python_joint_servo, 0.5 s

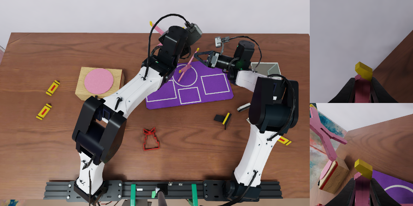R joints -6 136 83 27 -69 28, 540 -154 122, 42 89 -16, 50 -38 -78, 15. L joints -35 122 97 5 -17 35, 552 -57 246, 91 -26 -32, -41 -67 -62, 15. Camera 67 36 793, 35 -1 -94, 0 -100 1
right.servo_j([-0.102, 2.368, 1.454, 0.465, -1.209, 0.485])
right.gripper.move(0.015)
left.servo_j([-0.604, 2.127, 1.699, 0.092, -0.292, 0.605])
left.gripper.move(0.015)

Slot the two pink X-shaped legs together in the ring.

right.gripper.move(0.000)
left.servo_j([-0.733, 2.119, 1.537, 0.332, -0.351, 0.750])
left.gripper.move(0.000)
